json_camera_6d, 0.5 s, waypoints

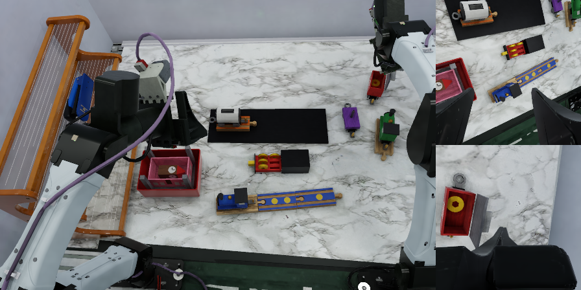R 483 -208 920, 53 -9 84, 80 -27 -53, 0. L -62 -31 729, 58 -25 77, 80 4 -60, 70. Camera 865, -12 -50 -86
{"right": {"position": [0.483, -0.208, 0.920], "rotation": [-0.274, -0.959, 0.075, 0.802, -0.271, -0.533], "gripper": 0.000}, "left": {"position": [-0.062, -0.031, 0.729], "rotation": [-0.123, -0.967, -0.225, 0.803, 0.037, -0.595], "gripper": 0.070}}

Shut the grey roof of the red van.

{"right": {"position": [0.510, -0.188, 0.949], "rotation": [-0.289, -0.955, 0.062, 0.799, -0.276, -0.533], "gripper": 0.000}, "left": {"position": [-0.062, -0.031, 0.729], "rotation": [-0.123, -0.966, -0.226, 0.804, 0.036, -0.594], "gripper": 0.070}}
